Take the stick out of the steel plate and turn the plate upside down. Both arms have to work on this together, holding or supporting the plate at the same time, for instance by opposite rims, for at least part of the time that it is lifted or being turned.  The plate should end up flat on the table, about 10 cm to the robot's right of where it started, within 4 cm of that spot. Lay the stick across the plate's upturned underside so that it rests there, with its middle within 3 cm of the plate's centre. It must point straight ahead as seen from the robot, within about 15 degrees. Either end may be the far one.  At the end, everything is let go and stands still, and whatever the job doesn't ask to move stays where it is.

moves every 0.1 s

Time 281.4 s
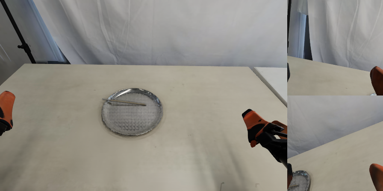C545 R570566300496513599591542498100 L417553301491492599599488508100

L499493506495499506460
L498485512489498512460
L498480518485498516460
L500480521483499518465
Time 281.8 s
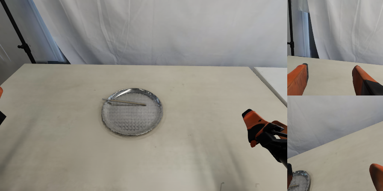C545 R570566300496513599591542498100 L417548305489502599599502511046

L502485524482500517478
L504489526482501517492
L507492528482502517500
L509494529482503517500
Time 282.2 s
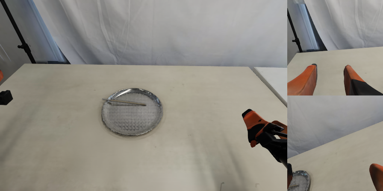C545 R570566300496513599591542498100 L418544313488520597597523508031

L512498530482505516500
L513500530482506516500
L516503530482507516500
L517505530483508515500
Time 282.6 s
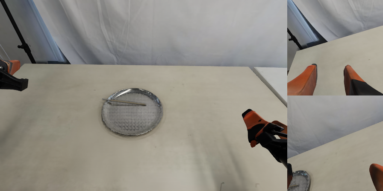C545 R570566300496513599591542498100 L421544322488535593592540496031

L520509530483508515500
L523510529483510514500
L525513529483510514500
L525514528483511514500
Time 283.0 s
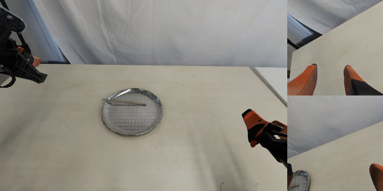C545 R570566300496513599591542498100 L428548333490552585581554477031

L528518526483512513500
L529520525483513513500
L531521524483514512500
L531522523483514512500
